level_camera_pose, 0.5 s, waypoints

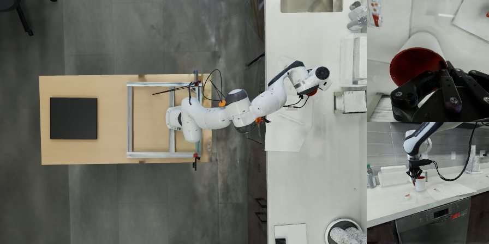R 748 1909 181, 18 98 -3, -11 5 99, 7. Camera 2008, 0 100 -3, 100 0 0
R687977295518598497489505599007

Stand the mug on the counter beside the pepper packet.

R687977295517598497489505599000
